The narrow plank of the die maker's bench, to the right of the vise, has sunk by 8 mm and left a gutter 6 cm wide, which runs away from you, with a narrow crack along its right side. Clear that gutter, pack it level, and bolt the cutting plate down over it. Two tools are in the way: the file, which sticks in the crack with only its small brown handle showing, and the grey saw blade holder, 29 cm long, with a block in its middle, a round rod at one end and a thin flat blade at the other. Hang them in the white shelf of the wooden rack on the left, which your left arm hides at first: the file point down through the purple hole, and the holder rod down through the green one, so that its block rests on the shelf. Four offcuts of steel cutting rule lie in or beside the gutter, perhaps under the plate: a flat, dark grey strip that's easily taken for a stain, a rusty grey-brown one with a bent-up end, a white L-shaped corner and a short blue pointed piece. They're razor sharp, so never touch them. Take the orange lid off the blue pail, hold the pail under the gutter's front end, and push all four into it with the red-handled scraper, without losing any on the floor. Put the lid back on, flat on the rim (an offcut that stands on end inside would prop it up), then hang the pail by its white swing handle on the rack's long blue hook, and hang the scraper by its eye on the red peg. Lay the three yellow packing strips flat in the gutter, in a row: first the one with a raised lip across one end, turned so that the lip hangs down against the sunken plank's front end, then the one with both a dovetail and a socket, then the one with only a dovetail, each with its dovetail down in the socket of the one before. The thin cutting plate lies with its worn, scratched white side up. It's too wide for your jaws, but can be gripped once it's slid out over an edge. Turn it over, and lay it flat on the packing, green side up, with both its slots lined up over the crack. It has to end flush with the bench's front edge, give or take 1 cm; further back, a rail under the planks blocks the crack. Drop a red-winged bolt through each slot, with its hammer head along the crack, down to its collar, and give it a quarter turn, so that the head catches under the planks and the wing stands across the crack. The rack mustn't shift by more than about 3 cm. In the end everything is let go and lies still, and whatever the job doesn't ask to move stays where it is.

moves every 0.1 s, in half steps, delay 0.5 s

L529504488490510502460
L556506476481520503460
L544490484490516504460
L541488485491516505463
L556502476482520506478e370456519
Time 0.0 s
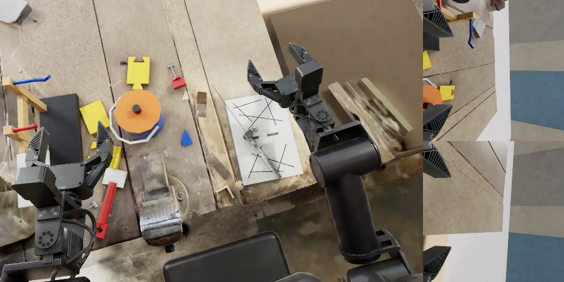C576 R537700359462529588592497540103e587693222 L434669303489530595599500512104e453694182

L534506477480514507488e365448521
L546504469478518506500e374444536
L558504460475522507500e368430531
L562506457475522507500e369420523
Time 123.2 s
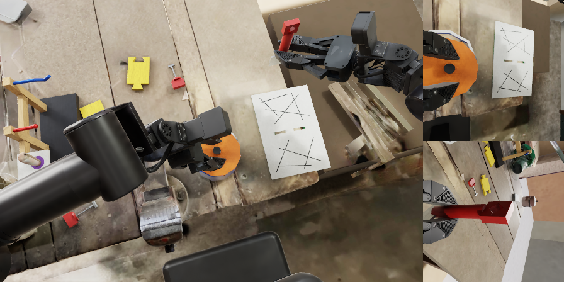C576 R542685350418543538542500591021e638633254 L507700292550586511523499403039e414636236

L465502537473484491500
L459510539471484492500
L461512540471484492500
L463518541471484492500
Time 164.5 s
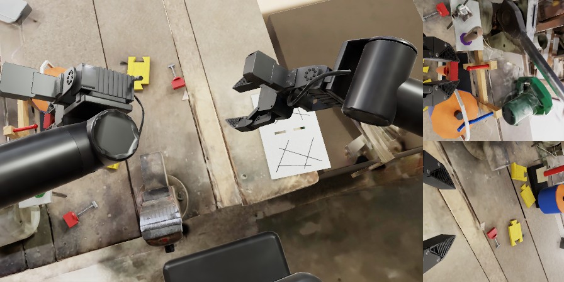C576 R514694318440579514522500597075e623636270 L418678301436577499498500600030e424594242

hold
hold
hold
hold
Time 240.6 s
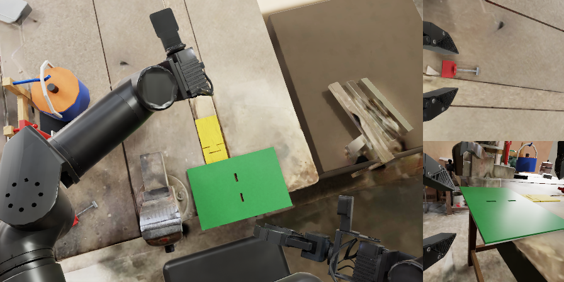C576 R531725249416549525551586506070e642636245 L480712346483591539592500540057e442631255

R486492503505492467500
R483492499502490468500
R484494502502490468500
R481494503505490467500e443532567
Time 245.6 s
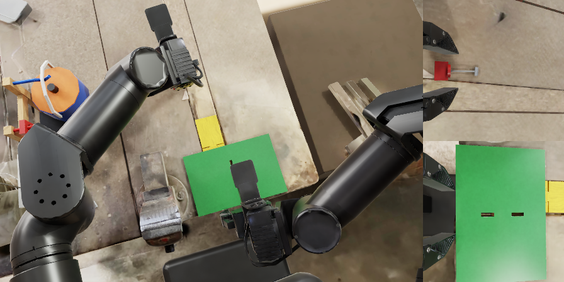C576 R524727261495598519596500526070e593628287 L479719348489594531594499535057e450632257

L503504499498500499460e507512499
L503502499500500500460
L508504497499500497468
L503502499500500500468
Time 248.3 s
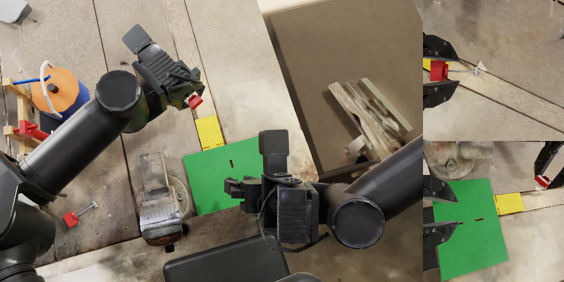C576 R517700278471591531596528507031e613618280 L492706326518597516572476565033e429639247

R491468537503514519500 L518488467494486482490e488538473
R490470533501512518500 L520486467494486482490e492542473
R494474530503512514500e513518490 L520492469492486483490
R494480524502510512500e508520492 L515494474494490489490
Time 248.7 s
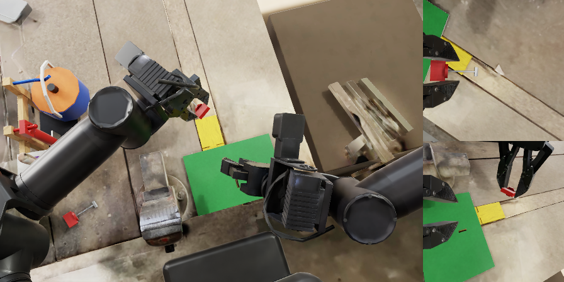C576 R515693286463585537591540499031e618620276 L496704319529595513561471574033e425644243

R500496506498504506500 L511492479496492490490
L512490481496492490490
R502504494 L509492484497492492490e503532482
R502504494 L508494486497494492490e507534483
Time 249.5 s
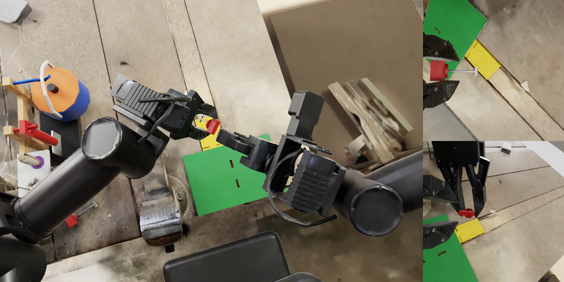C576 R511683297454576546582556490031e622622273 L502700309544589512541468585033e421653235

R502506494 L502496494
R502504494 Le506512496
R500502496 Le506510496
L504498500
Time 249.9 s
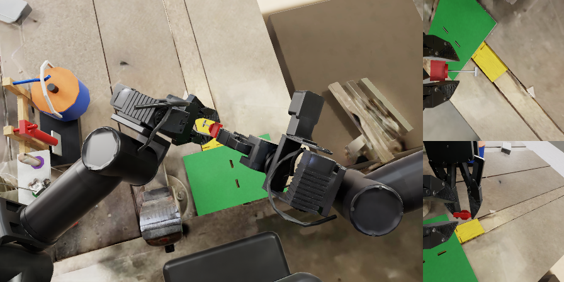C576 R511683298454576546582556489031e623622273 L504699305549586512535467588033e421657232

hold
hold
hold
hold
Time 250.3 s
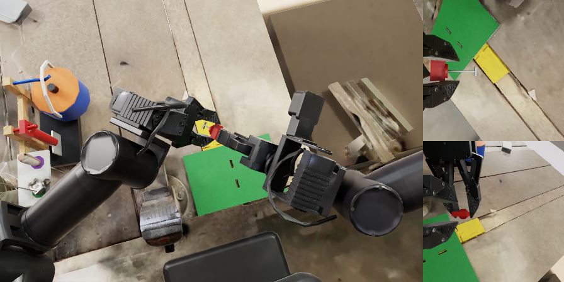C576 R512683297454576545582556489031e623622273 L504698305549586512534468588033e421659231

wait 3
R494518508
R489532517
R488536519
R489528515
R491522511
R491518511
R492514509
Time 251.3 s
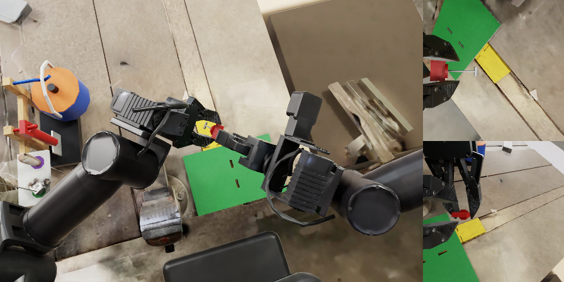C576 R510687298454576545582556489031e621623274 L505698305550586512534468588033e422659231

R494512508
R494510508e495516502
R494512508e495518502
R494512508
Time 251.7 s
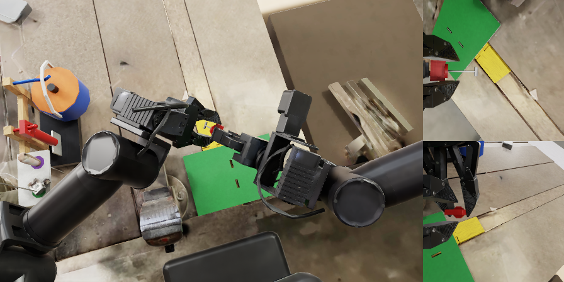C576 R508691301454577545582556489031e619625276 L505698305550586512534468588033e422659231

R496506505500502500469
R497500503500502500469
R497500501500500500479
R499500502500500500492
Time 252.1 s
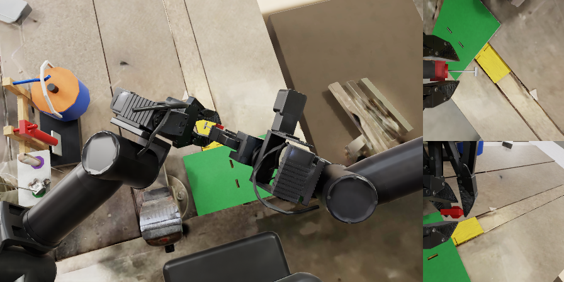C576 R507693302454577545582556489031e617627276 L505698305550586512534468588033e422659231

R499500502500500500492
R499500502500500500492
hold
hold
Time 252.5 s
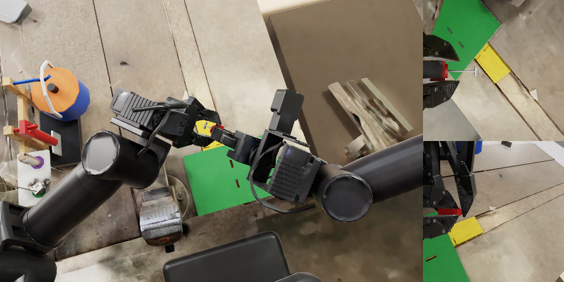C576 R506694303455577545582556488010e616628277 L505698305550586512534468588033e422659231

hold
hold
L500500500500500500523
L500500500500500500523
L500500500500500500520
L500500500500500500509
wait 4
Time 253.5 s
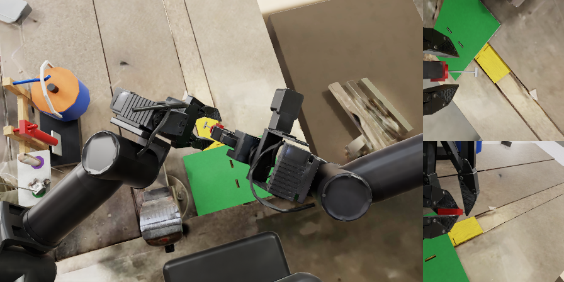C576 R506695303455577545582556488010e616628277 L505698305550586512534468588049e422659231

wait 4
L484476496
L469450491502502501500
L468454498
L472472495507510505494
L473482486509520508494
R510502491494490489492 L467484486513524510495
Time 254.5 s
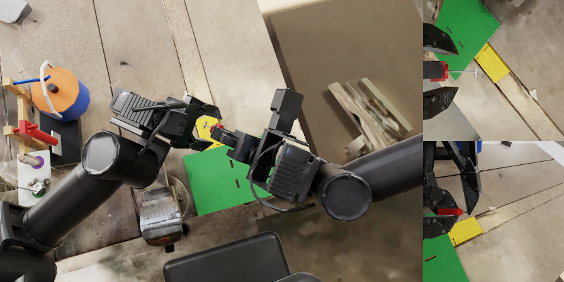C576 R506695303455577545582556488010e616628277 L504697304550586511535468588054e421658231

R518502484487482479492 L466488483514528513500
R523490497490482476492 L464490483516530513500
R522490499490480476492 L463492484516530513500
R522494494490480476492 L461496484513530514500
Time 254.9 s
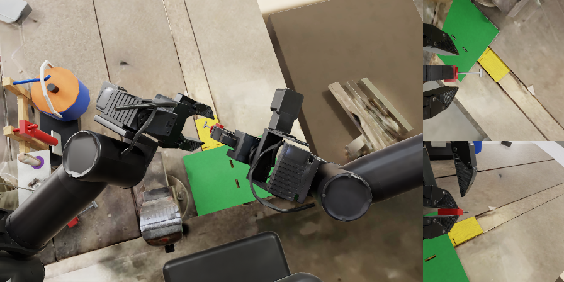C576 R506695303455577545582556488010e616627277 L499690302548587511542465584051e417655229

R521492496490482476492 L463496484513530514500
R520494493489480476492 L464496483513532514500
R518494493489480476492 L462496482511532515500e477460492
R520496493489480476492e474494515 L462498482511530515500e476454494
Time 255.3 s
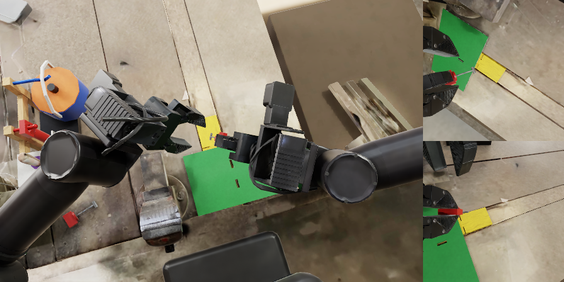C576 R510697297463588529592539497010e617622277 L493687298544589511563461567049e412651226

R519496491489480476492e471500516 L459494485513530516500
R518500488487480475492 L459496483511532515500
R517500485487480475492 L461498484508532517500
R510500496492486483492 L462500482506532516500e488454503
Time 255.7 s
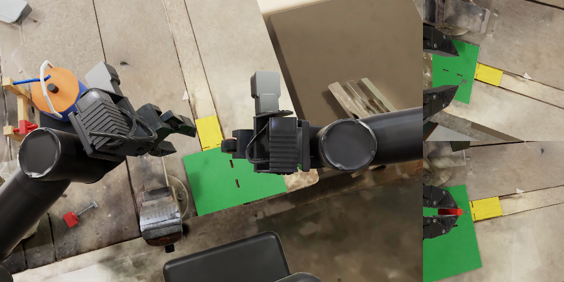C576 R515697294477596515597522508010e615617278 L486686294538592510581462546049e408646225

R506502500497492492492 L463500480505532515500e488446503
R504510500499496493492 L453498482505530519500
R501516498499498493492 L457498484504530521500
R495534496 L462502482500532520500
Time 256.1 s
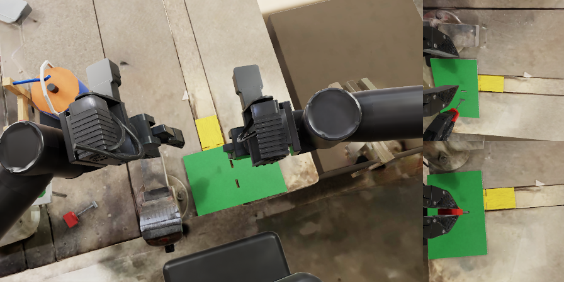C576 R520696290494600503597505522010e609615281 L479685290529595510593469521049e405639224

R493548497 L465504481499532517500e501456513
R495534496 L463506480499532519500e501448513
R501512498 L453504482499530523500
L458506480497530523500
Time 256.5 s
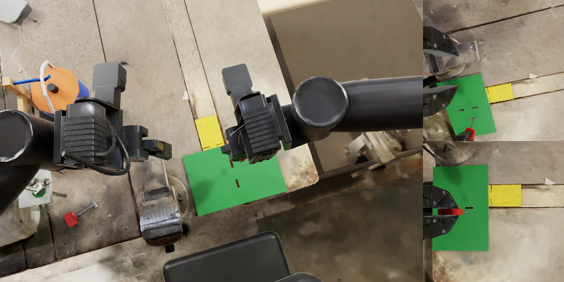C576 R520698290499600501597501526010e605615283 L471685285519598507598481497049e404632225

L462510477495530522500
L459512478494530524500
L457512479494530524500
L454516476492528525500
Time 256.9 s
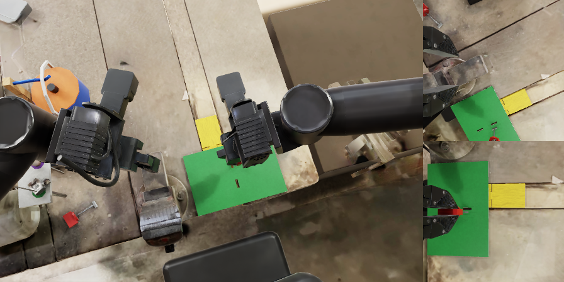C576 R519704289500600500597500526010e602617285 L465686281509600503597492476049e405626228

L452518475492528525500
L450522475491528527500
L451526473489526526500
L448534469487526525500
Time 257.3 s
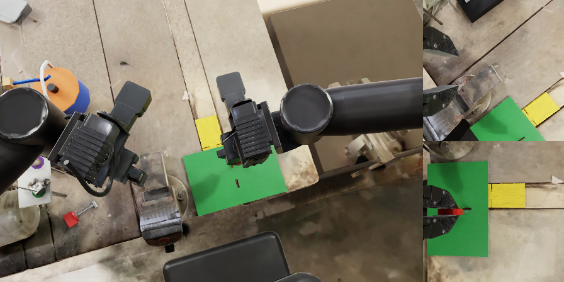C576 R519704289500600500597500526010e602617285 L457688276494600498589505455049e407620231

L446538468487524525500e517480516
L464528476492514518500e514478513
L465524481494512515500
L456538475494514515500
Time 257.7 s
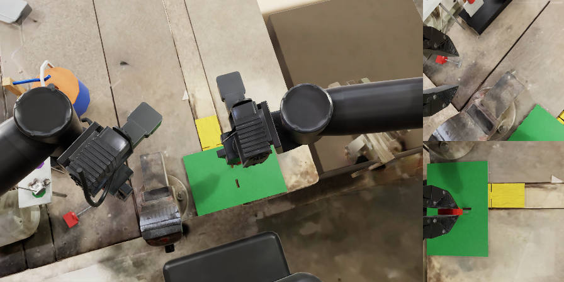C576 R519704289500600501597500526010e602617285 L447692271476597495577516438049e409614234

L453548467491512516500
L472532473492506509500e506496507
L478526480493504506500e505490504
L478520491500506506500
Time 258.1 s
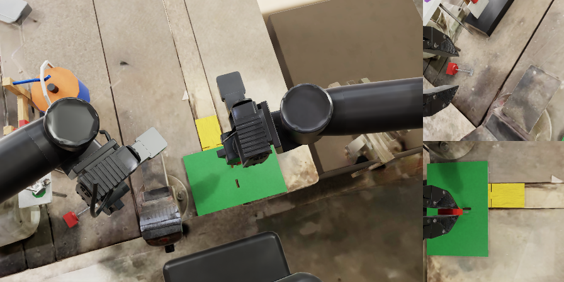C576 R519704289500600501597500526010e602617285 L437699266460591493563522426049e412612237

L477526484
L481524483497502503500
L484520487e504492502
L487516490e507482505
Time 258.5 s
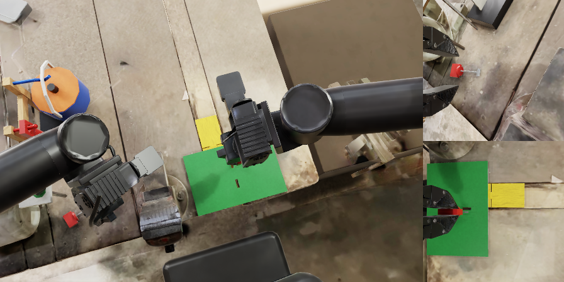C576 R519704289500600501597500526010e602617285 L431706261453588492557523421049e412614237

L489506495498502504500
L489508495
L490512493
L489512491499502502500
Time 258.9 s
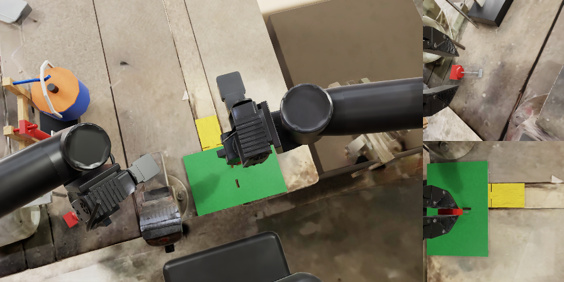C576 R519704289500600501597500526010e602617285 L427710259451587492555523420049e412615236

L492508492e507484505
L497506497e508482506
L496496505
hold
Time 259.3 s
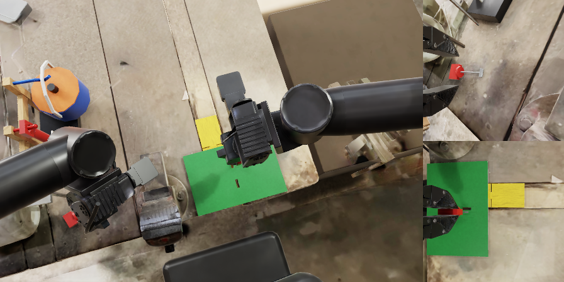C576 R519704289500600501597500526010e602617285 L425712258450586492554524419049e412613237

hold
hold
hold
hold
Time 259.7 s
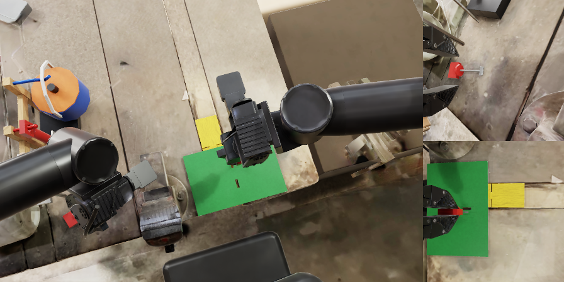C576 R519704289500600501597500526010e602617285 L424713257449586492553524419049e413612237

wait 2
R496502498
R492504499
R488506497
R488506497
R493504497
R496502498
R499506497
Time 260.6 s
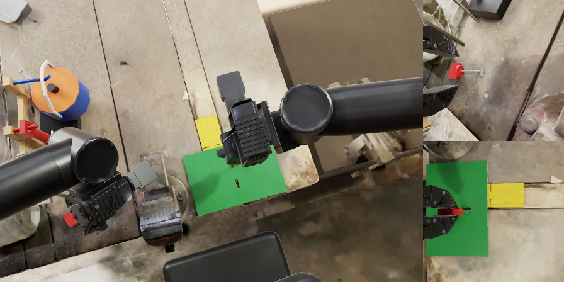C576 R519704289500600501597500526010e602617285 L424713257449586492553524419049e413612237

R499510497
R499512497
R497512497
R497514497
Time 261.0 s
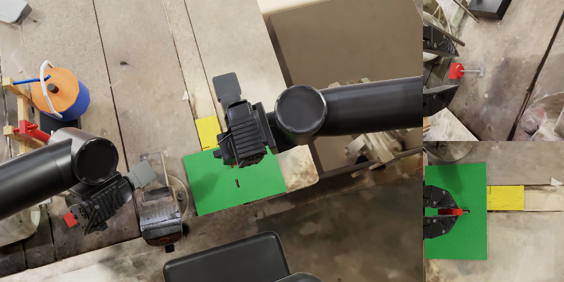C576 R517705289500600501597500526010e600618285 L424713257449586492553524419049e413612237

R497514497
R499510497
R499510497
R499514497
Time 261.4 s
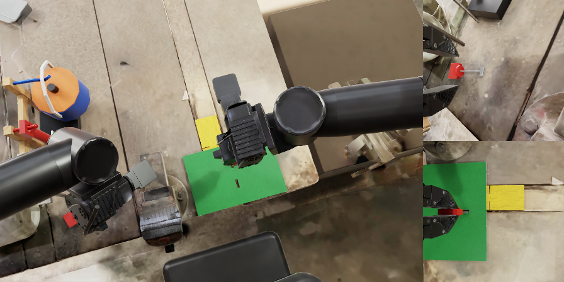C576 R517707289500600501597500526010e600619285 L424713257449586492553524419049e413612237

R499514497
R499514497
R499514497
R499514497
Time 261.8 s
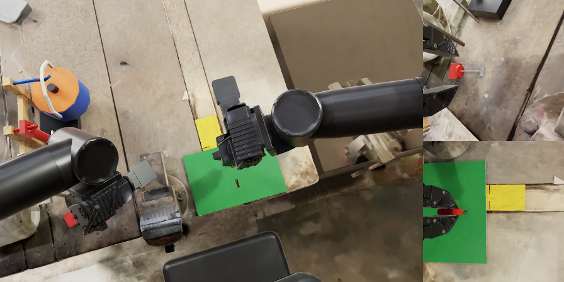C576 R517709289500600501597500526010e600620286 L424713257449586492553524419049e413612237

R499514497
R499514497
R499514497
R499514497e501518498
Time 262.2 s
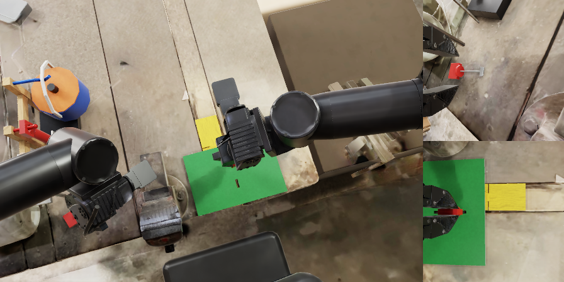C576 R517712289500600501597500526010e599621286 L424713257449586492553524419049e413612237

R499514497e501518498
R500514496
R501512498
R499514497
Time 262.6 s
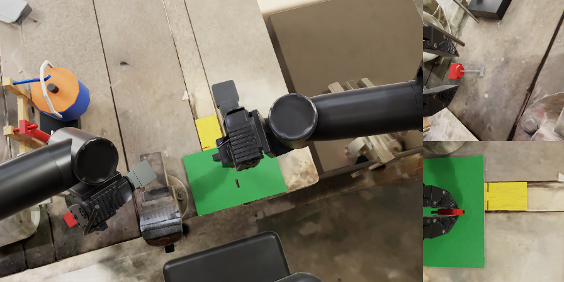C576 R517714289500600501597500526010e599622286 L424713257449586492553524419049e413612237

R499514497
R499514497
R499514497
R500514496
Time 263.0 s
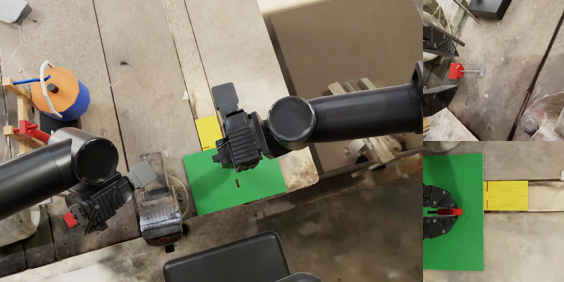C576 R517717289500600501597500526010e598625286 L424713257449586492553524419049e413612237

R499508497
R500500500
hold
hold
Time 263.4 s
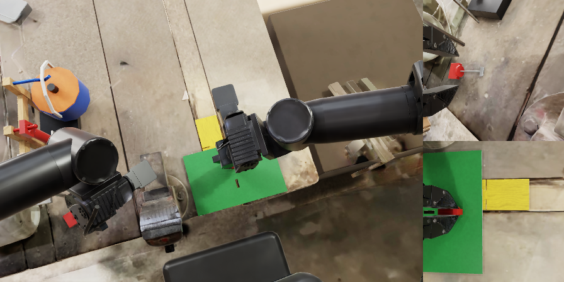C576 R517719289500600501597500526010e598625286 L424713257449586492553524419049e413612237

hold
R500500500500464500492
R500500500500428500492
R501500503501418498492
R501500503501418498492
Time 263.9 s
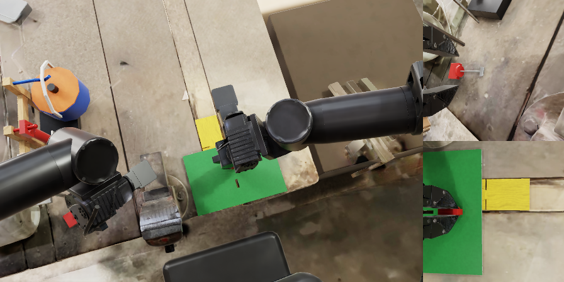C576 R517720289500600501597500526010e597625286 L424713257449586492553524419049e413612237

R499500502501418498492e452500510
R499500502501418498492e454510507
R496500498501418498492
R498500499501416498492
R496500494499416497492
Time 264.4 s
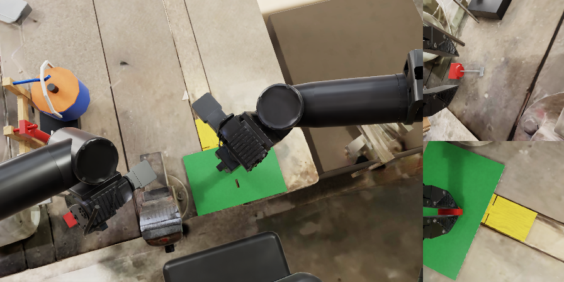C576 R517720289499600501567500575010e591623288 L424713257449586492553524419049e413612237

R497500492499414497492e493454501
R499500493501440498492e497446503
R502500494501464498492e499460502
R504500495501488498492
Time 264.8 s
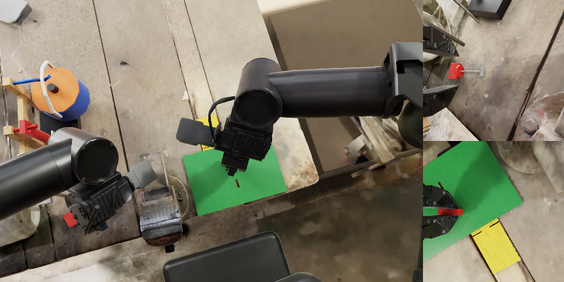C576 R517720290500600501519499598010e584622289 L424713257449586492553524419049e413612237

R503500497
R502502496
R502502496
hold
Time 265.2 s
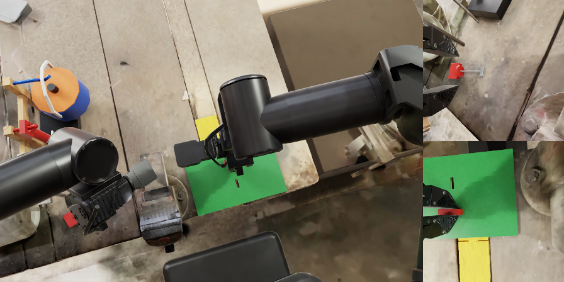C576 R516720290500600501475499597010e582619289 L424713257449586492553524419049e413612237

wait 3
R502500496500500500522
R501500498500500500522
R501500498498500499518
R500500500500500500507
hold
hold
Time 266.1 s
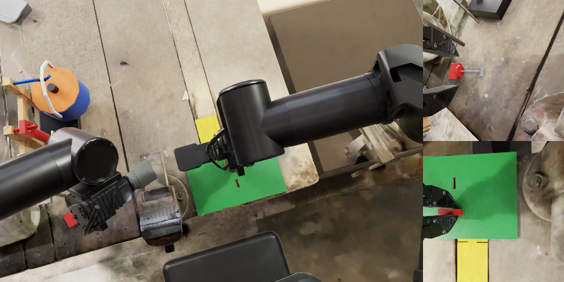C576 R517720290500600502474498597012e582618289 L424713257449586492553524419049e413612237

hold
hold
hold
hold
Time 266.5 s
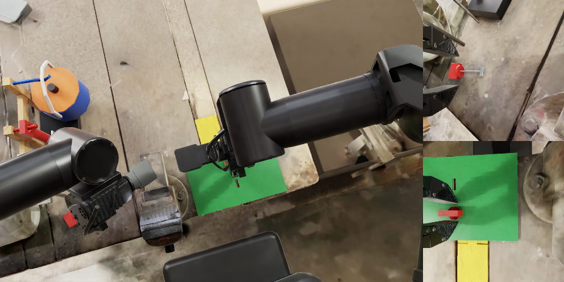C576 R517720289500600501474499597029e582618289 L424713257449586492553524419049e413612237

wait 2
L489514495496498498500
L481524494494498498500
L484526491493496495500
L491522492495498496500e497502497
L493520495e502490501
L492510499498500499500
L494510498
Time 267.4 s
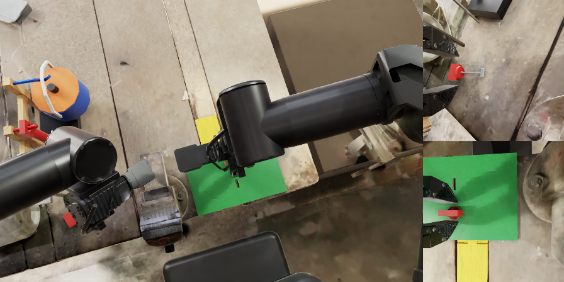C576 R517720289500600501474499597029e582618289 L422715257449586491553523418049e412613237

L494512498
L495514496e505482504
L497514497e508474506
L495504502
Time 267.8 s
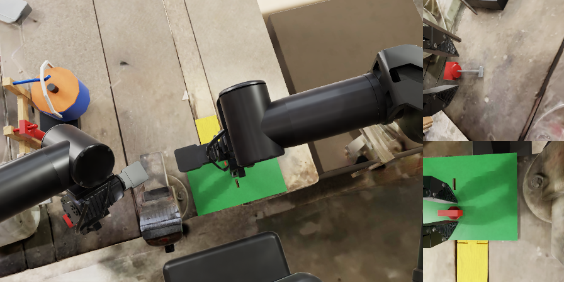C576 R517720289500600501474499597030e582618289 L419719256451586487554519418049e411615236

L496504500502500501460
L498504499500500500460e502492501
L499504497500500500460
L499504497502500501467
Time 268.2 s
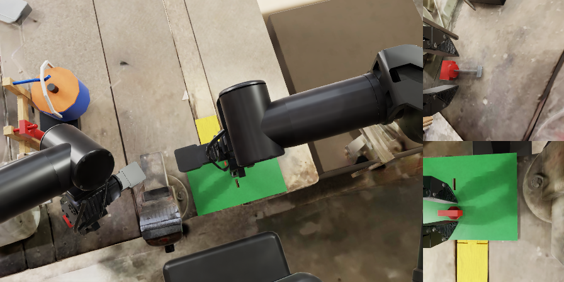C576 R517720289500600501474499597030e582618289 L419721255452587486556518419049e411615236

L501504498500500500467
L501504498500500500467
L501504498
L501504498
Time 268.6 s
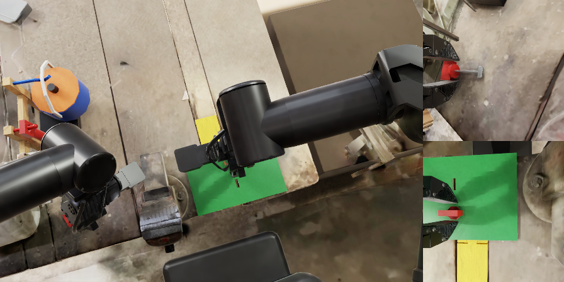C576 R517720289500600501474499597030e582618289 L418721255452586487555518418034e412612237

L501504498
L501504498
L501504498
L501504498
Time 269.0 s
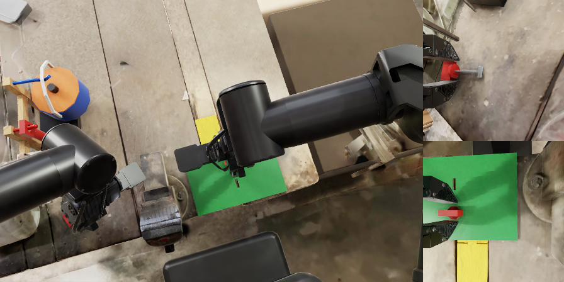C576 R517720289500600501474499597030e582618289 L418721255451586487555519419034e412612237

L501504498
L501504498
R500470500 L501504498
R498440499502496501500 L501504498
R494444508506496502500 L501504498
R494464508512486503500e500448496 L514478502e521454511
R495478507518476503500e498446495 L530452506e534428517
R499480508523474503500 L534434523503502497490
R498486506521476502500 L537438531507500494490
